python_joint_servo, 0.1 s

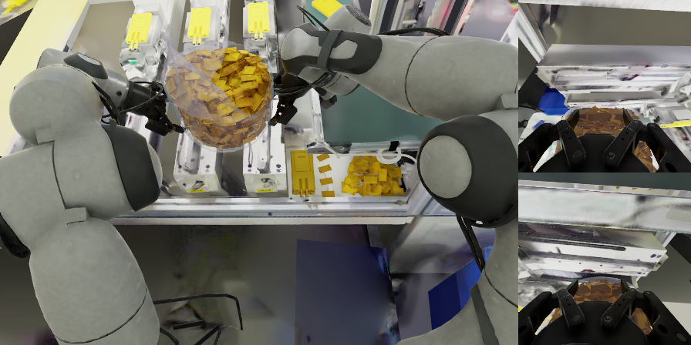R joints -12 32 32 -97 24 134 84, 664 48 822, 3 57 -82, -100 -4 -6, 88. L joints 4 30 20 -94 -55 100 -49, 650 284 836, 10 -71 -70, 100 7 7, 88. Camera 10 18 1558, 53 7 -85, -1 -100 -9
right.servo_j([-0.205, 0.566, 0.554, -1.699, 0.418, 2.343, 1.471])
right.gripper.move(0.088)
left.servo_j([0.070, 0.532, 0.344, -1.641, -0.963, 1.739, -0.857])
left.gripper.move(0.088)

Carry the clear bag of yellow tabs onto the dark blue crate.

right.servo_j([-0.210, 0.450, 0.641, -1.737, 0.494, 2.272, 1.497])
left.servo_j([0.049, 0.272, 0.376, -1.874, -0.944, 1.686, -0.901])
